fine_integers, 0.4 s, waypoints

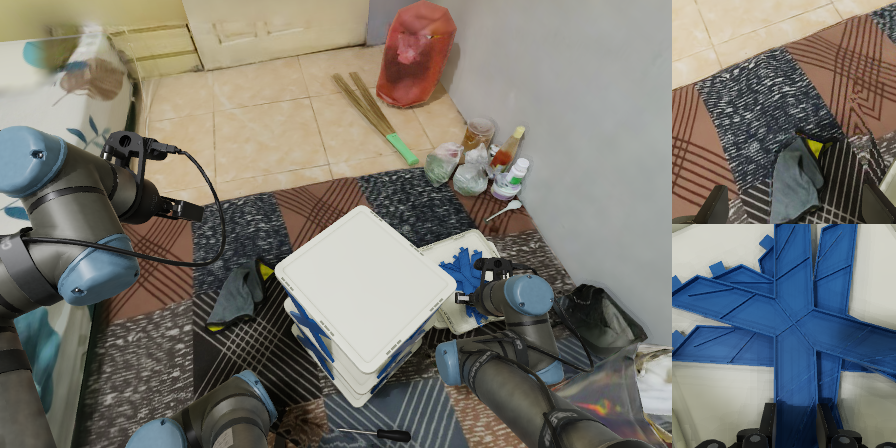R 463 -310 60, 37 3 -93, 7 -100 0, 30. L 377 349 414, 48 -2 -88, -2 -100 1, 87. Camera 28 -15 943, 57 10 -81, 17 -99 0
46328,-30968,6044,-30695,-1016,-5953,2961,37651,34865,41354,30287,-285,7697,8738

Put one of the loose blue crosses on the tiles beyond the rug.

46461,-30952,11161,-30653,-1318,-5930,0,41709,31210,40352,30053,-1986,7537,5960
